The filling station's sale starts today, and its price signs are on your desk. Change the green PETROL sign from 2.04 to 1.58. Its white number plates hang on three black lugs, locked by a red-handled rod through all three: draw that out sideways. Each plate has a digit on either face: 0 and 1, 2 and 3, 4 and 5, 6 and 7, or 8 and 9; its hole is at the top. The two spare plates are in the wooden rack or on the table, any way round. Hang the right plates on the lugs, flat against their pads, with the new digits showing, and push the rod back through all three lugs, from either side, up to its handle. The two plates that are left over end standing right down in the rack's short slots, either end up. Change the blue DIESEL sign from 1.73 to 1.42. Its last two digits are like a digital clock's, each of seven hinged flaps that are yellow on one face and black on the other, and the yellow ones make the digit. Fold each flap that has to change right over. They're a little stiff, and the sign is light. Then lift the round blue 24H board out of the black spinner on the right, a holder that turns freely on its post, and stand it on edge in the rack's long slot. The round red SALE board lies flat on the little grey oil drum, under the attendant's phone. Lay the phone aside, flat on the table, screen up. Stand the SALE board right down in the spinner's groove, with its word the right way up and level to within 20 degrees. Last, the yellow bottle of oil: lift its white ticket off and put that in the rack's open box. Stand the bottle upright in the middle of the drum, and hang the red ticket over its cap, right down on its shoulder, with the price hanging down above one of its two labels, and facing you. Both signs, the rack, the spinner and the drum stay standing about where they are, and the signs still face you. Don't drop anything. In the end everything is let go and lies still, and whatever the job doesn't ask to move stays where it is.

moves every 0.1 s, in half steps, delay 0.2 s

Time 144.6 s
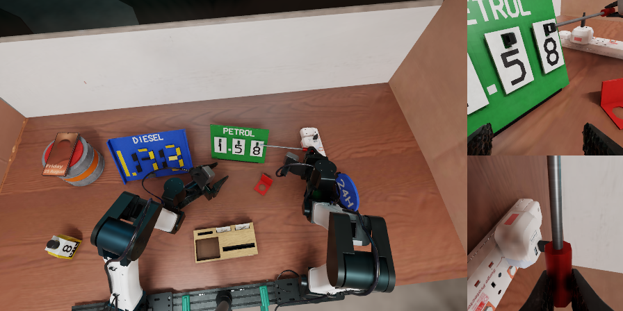C563 R563692351511534593504406534014 L486699335577512563563500423058

R488502499
R490502499
R490502499
R488502501
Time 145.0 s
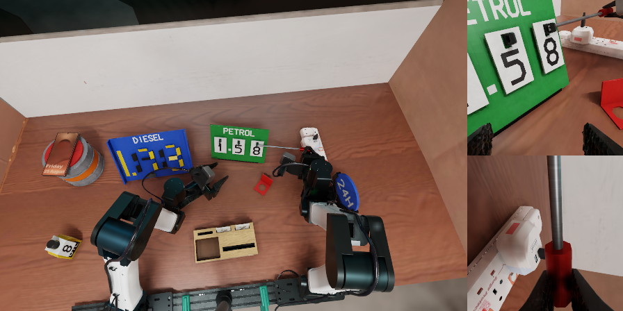C563 R561692351511534594504406533014 L486699335577512563563500423058

R492502499
hold
hold
hold
